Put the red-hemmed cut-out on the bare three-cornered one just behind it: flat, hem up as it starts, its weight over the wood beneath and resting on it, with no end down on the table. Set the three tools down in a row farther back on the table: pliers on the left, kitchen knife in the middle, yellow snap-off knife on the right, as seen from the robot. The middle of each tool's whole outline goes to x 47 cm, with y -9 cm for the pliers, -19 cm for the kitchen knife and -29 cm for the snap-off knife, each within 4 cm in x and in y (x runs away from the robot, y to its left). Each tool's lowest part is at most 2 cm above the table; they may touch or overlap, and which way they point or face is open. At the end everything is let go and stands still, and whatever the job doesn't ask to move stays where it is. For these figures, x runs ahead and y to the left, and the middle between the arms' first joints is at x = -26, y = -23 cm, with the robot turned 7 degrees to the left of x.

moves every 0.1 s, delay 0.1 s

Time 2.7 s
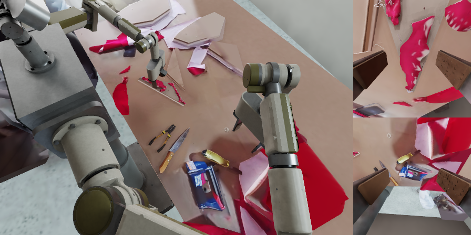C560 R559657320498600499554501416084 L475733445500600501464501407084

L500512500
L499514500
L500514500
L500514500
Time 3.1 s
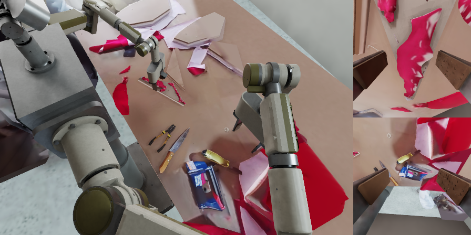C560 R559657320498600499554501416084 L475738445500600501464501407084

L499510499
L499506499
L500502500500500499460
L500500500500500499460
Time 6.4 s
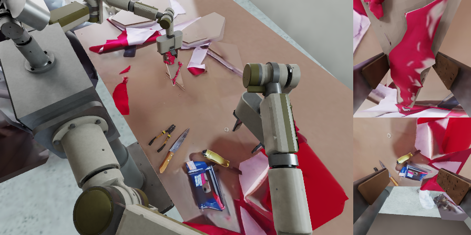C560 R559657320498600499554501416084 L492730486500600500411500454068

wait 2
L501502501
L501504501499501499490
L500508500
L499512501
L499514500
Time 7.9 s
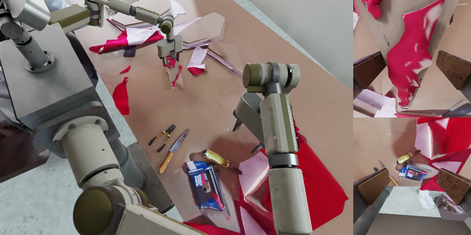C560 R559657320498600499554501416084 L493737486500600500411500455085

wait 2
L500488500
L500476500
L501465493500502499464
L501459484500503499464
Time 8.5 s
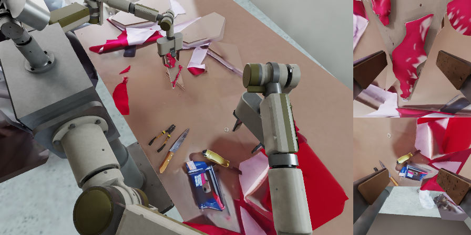C560 R559657320498600499554501416084 L493729484500600499410500456064

L501464474499505499485
L502469465498507499500
L502471463498507499500
L502471462498507499500
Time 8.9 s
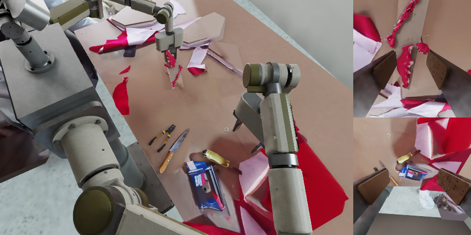C560 R559657320498600499554501416084 L493714471501600497407500464050

L501474465499506499500
L501477469499504499500
L501487483
L500497497
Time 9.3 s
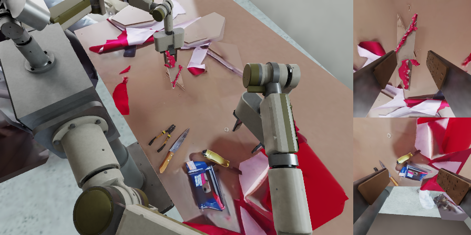C560 R559657320498600499554501416084 L494705458502600495404501470050

L500500500
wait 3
L502504492500503501500
L508515469498512502500
L513528439495522503500
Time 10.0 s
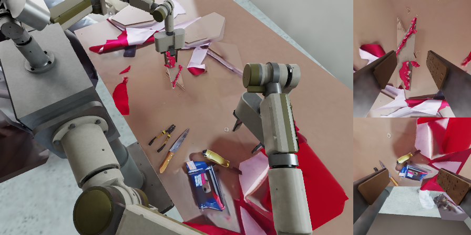C560 R559657320498600499554501416084 L495706456501600495403500474050

L513537412493530504500
L509540392491535504500
L502537379489536503500
L494530377489535502500
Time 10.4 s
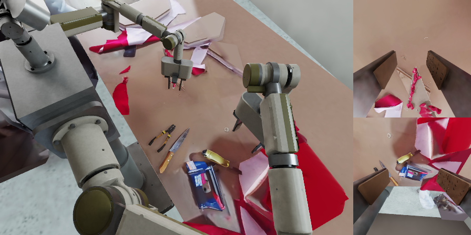C560 R559657320498600499554501416084 L499722417491598485403494522050

L488521386489531501500
L486512410490523501500
L490505444494514500500
L496502478498505500500
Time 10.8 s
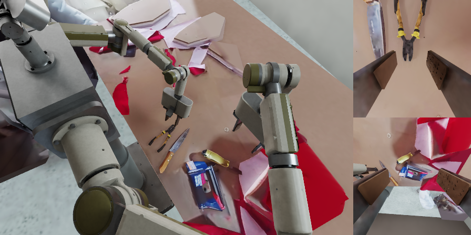C560 R559657320498600499554501416084 L495730374482595476420500560050

L499501496
hold
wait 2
L498504498
L496509496
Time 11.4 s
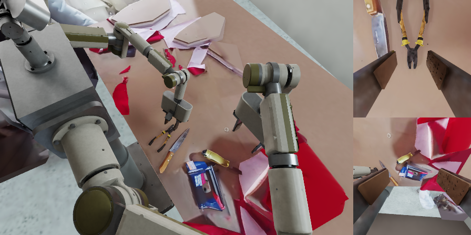C560 R559657320498600499554501416084 L495731371481595476421500561050

L497512497
L499513499
L499513499
L499514499
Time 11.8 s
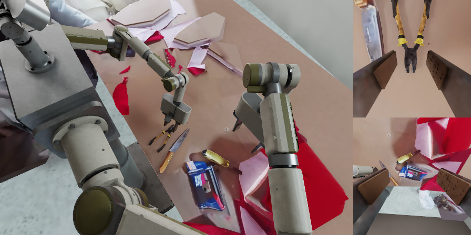C560 R559657320498600499554501416084 L494736371481595476421500561050

L500514500
L500508500
L499504499
L500504499
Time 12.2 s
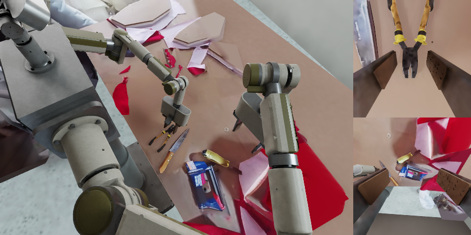C560 R559657320498600499554501416084 L494740371481595476421500561050

L500502500500501500460
L500500500500501500460
L500500500500500500472
L500500500500500500476
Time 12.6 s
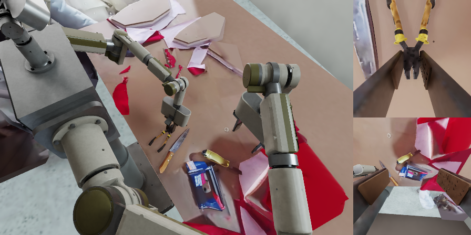C560 R559657320498600499554501416084 L494741371481595476421500562025

L500500500500500500476
L500500500500500500476
L500486500
L500472500
L504469504500494500490
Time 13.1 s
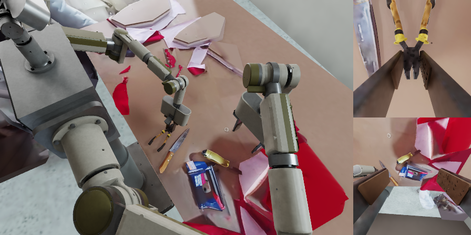C560 R559657320498600499554501416084 L494737371481595476421500562025

L507471507500488500490
L508478509500485499490
L508484509500483499490
L508487511500483500490
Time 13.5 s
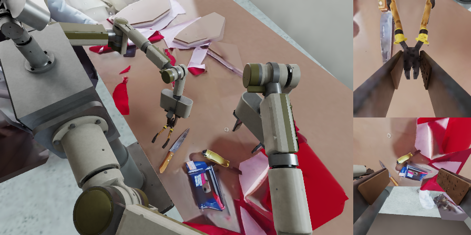C560 R559657320498600499554501416084 L496726373486595472411500546025

L509488512500483500490
L509489512500483500490
L509489511500483500490
L510488511500482500490
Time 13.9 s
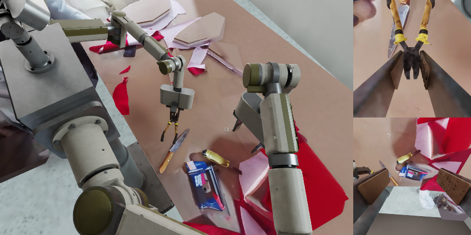C560 R559657320498600499554501416084 L500721377494595469402500520025

L509488511500483500490
L509489511501483500490
L510489511501483500490
L509488511500483500490
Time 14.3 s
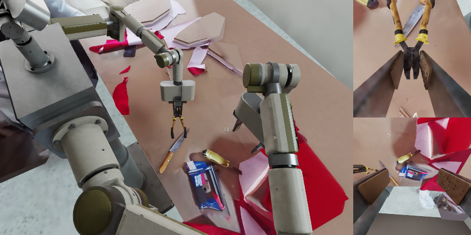C560 R559657320498600499554501416084 L505715382503595469401499489025

L509488512500482500490
L511487513500484499490
L512485514500486499490
L507491508500492500490
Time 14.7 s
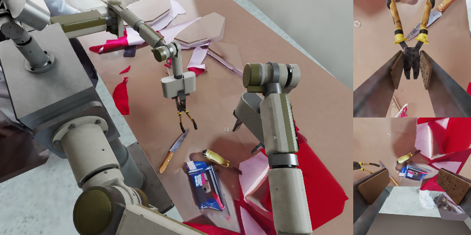C560 R559657320498600499554501416084 L509709388511595471407500464025

L502497502
hold
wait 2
L503501502500499500490
L511504506500494500490
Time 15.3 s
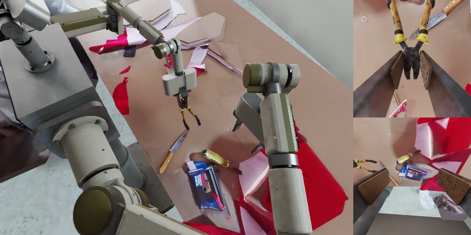C560 R559657320498600499554501416084 L510709389512595471408500462025

L522507511500487501490
L532510516501481502490
L539512521501477502490
L542514526500473501490
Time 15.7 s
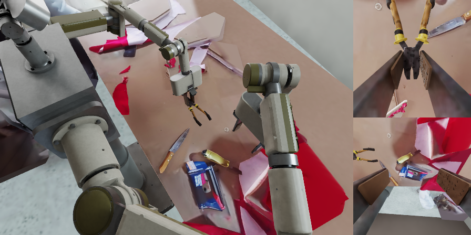C560 R559657320498600499554501416084 L523713396517596476422498438025

L544517531501470501490
L543519536501468501490
L541519539500466501490
L538519542501466501490
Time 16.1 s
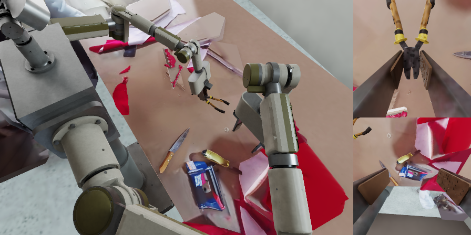C560 R559657320498600499554501416084 L540720410524596486456498410025

L533518543501467500490
L526518544501468499490
L520517542501470499490
L515515538501474499490
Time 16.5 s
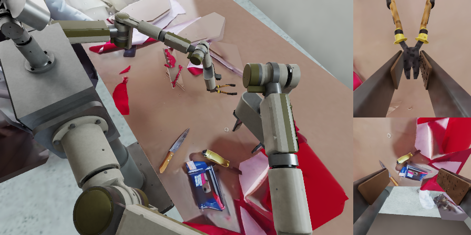C560 R559657320498600499554501416084 L554729432528596503512499401025

L511512534501478499490
L507510528501481499490
L504507520501486499490
L502504511501493499490
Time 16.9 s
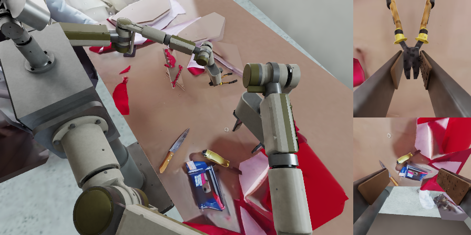C560 R559657320498600499554501416084 L557733444527596512538500408025

L501501504
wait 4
L499501500
L499503499
L499508500
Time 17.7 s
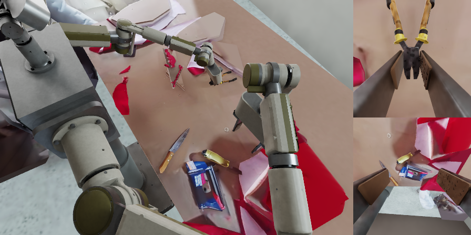C560 R559657320498600499554501416084 L557734446527595513542501409025

L500513500
L500514499
L499514499
L499509499
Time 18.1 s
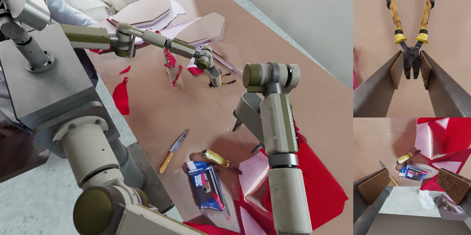C560 R559657320498600499554501416084 L557739446528595513542501409025

L500505499
L500505500
L500503500499500500520
L500501500499500500520
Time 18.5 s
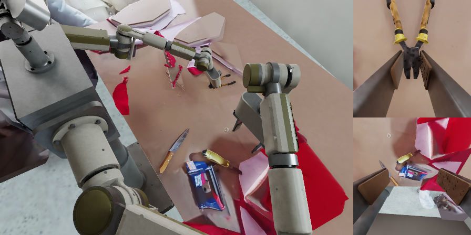C560 R559657320498600499554501416084 L557741446528595513542500409033

L499500500500500500511
hold
hold
hold
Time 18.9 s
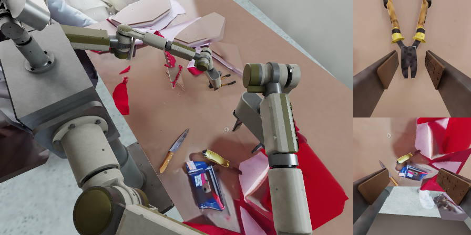C560 R559657320498600499554501416084 L557741445528595513541500409045

L500488500
L500475500
L493465503
L484459506
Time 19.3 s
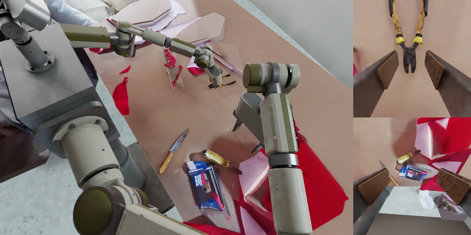C560 R559657320498600499554501416084 L556732444528595512541500409045

L474464512
L466470514
L463472515
L463472515
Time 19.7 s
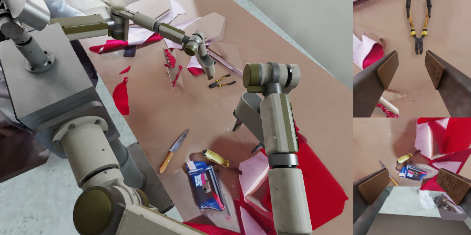C560 R559657320498600499554501416084 L544719448528595512541500409045

L463472514
L462472514
L462472514
L463472514
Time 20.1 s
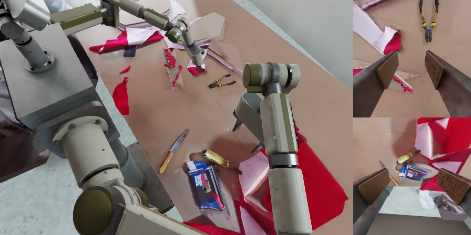C560 R559657320498600499554501416084 L528707453528595512541500409045

L466475512
L469477511
L484487507
L496497503
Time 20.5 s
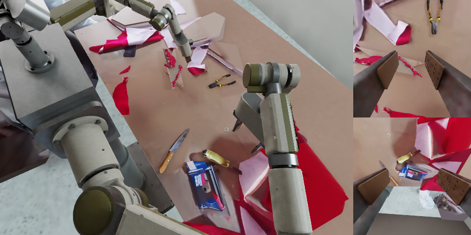C560 R559657320498600499554501416084 L515696459528595513542500409045

hold
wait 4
R500502501499502500500
R499504501499504501500
R498505502499505501500
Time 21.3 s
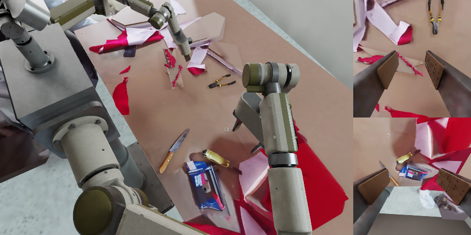C560 R559658320498600499552500415084 L514696458528595513541500409045

R499507502498507501500
R498509503497508501500
R497511504496510501500
R496512504496511502500
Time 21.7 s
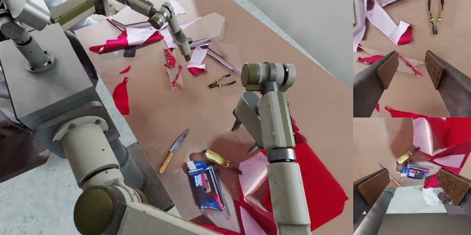C560 R558662321496600495540497408084 L514696458528595513541500409045

R496514505496512502500
R495515505495514501500
R494517505495514501500
R493518506495515501500
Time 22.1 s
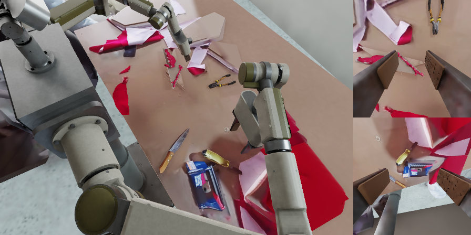C560 R556668323492599489520491402084 L514696458528595513541500409045

R492519506493517500500
R491520506493517500500
R490521507493517500500
R489522506492518500500
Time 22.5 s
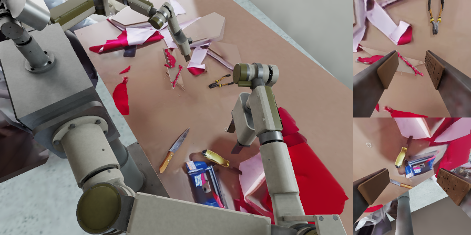C560 R553675325489598483495482402084 L514696458528595513541500409045

R488523506492518500500
R487524507492519499500
R485524507491519498500
R483524506490519498500
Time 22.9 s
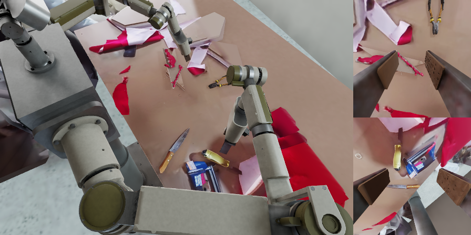C560 R548685328484596475466471411084 L514696458528595513541500409045

R482525506490519497500
R482525506490519496500
R480525506490519496500
R479524505490519496500
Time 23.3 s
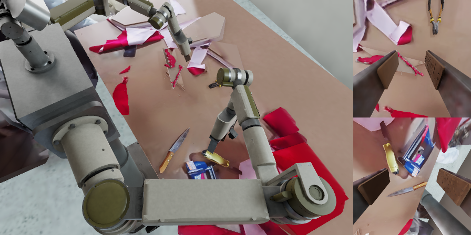C560 R540695330481592466439462431084 L514696458528595513541500409045

R478524505490518495500
R477524505490518495500
R476523504489518495500
R475522503489517494500
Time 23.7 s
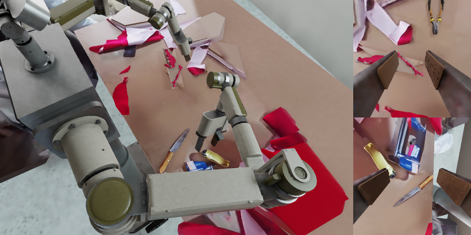C560 R531706332477588458418459459084 L514696458528595513541500409045

R474521504490516494500
R475520503490515494500
R475519503490515493500
R474518503490514493500
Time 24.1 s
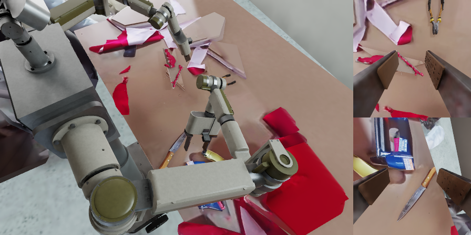C560 R521714333474583451407464488084 L514696458528595513541500409045

R474517502490513494500
R474516502491513493500
R475515501492512493500
R477513501492511494500
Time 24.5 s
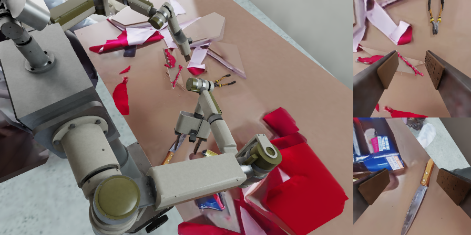C560 R509722334472578444404477516084 L514696458528595513541500409045

R478511501492510494500
R479510501493509494500
R480510501493508495500
R482509500494508495500
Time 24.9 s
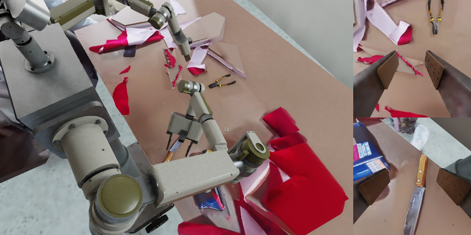C560 R500726334470574440406489532084 L514696458528595513541500409045

R483507500495507495500
R486505500495505496500
R488504500496504497500
R491504500497504498500
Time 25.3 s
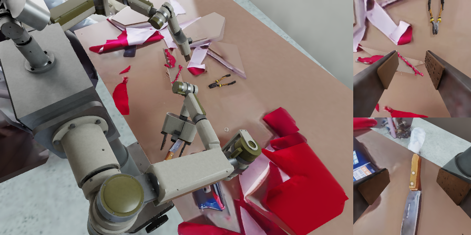C560 R494729334470572437409498541084 L514696458528595513541500409045

R494503500498503498500
R496501500
hold
hold
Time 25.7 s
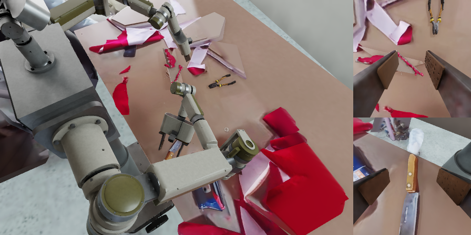C560 R493730334469571437410501544084 L514696458528595513541500409045

hold
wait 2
R500503500500500500469
R500506499500501500469
R499506499500502500489
